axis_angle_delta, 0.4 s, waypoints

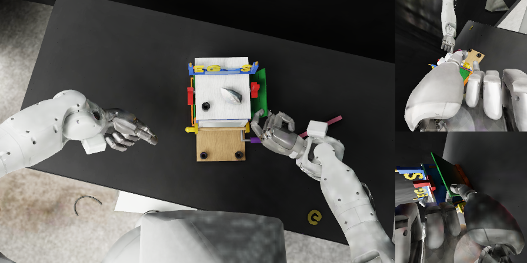R 483 -88 96, 82 47 -34, 27 -83 -49, 2, tips -38 -89 190, -38 -96 190, -24 -78 96, -5 -82 91, 16 -87 80. L 319 186 151, -33 -93 -18, 13 14 -98, 26, tips -45 77 196, -44 111 196, -25 77 99, -5 79 94, 14 83 85. Camera 245 48 1012, 15 4 -99, 24 -97 0

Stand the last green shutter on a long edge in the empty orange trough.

right position: 0.0 0.0 -0.1; gripper: 1.6; thumb: -0.4 0.6 0.3; index: -0.2 -0.6 0.3; ring: 0.0 0.0 0.0
left position: 0.0 0.0 0.0; rotation: 0.60 -0.45 0.66 0.1; gripper: 2.8; thumb: 0.0 0.0 0.0; index: 0.0 0.0 0.0
